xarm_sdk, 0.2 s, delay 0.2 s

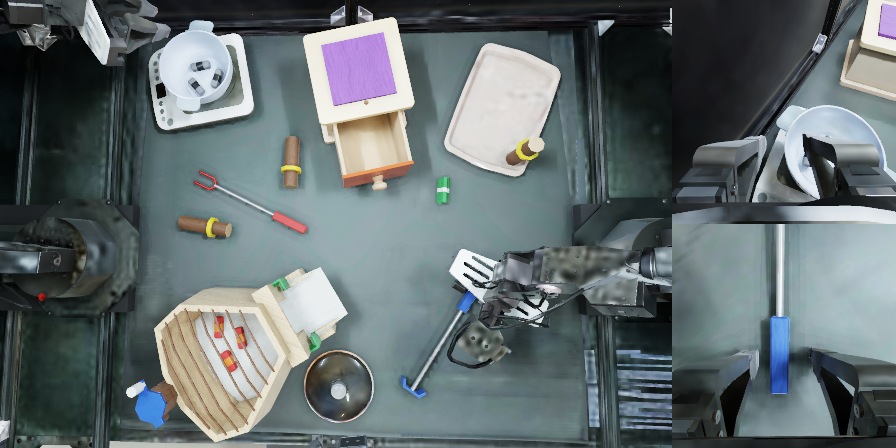R -57 -204 12, -22 16 -96, 55 84 1, 42. L 363 302 139, 36 -64 -67, -85 -52 4, 33. Camera -1 5 702, 9 3 -100, 0 -100 -3
right.set_servo_cartesian([-57.3, -204.4, 11.9, 179.3, -15.6, 147.0])
right.set_gripper_position(560)
left.set_servo_cartesian([363.1, 301.9, 138.9, 176.6, -47.6, -56.0])
left.set_gripper_position(429)

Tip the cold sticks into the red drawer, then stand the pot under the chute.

right.set_gripper_position(549)
left.set_servo_cartesian([362.4, 295.1, 104.4, 176.7, -47.6, -56.0])
left.set_gripper_position(416)
